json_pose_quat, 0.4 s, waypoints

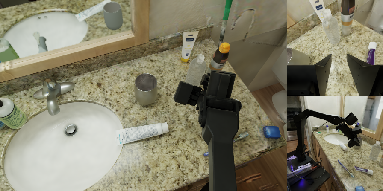R 297 -389 143, 47 -55 -69, -85 -50 -17, 32. Camera 146 0 758, 39 -35 -85, -67 -74 -1
{"arm": {"position": [0.297, -0.389, 0.143], "rotation": [0.121, 0.784, -0.483, 0.372], "gripper": 0.032}}

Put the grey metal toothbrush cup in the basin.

{"arm": {"position": [0.442, -0.327, 0.141], "rotation": [0.099, 0.900, -0.298, 0.303]}}
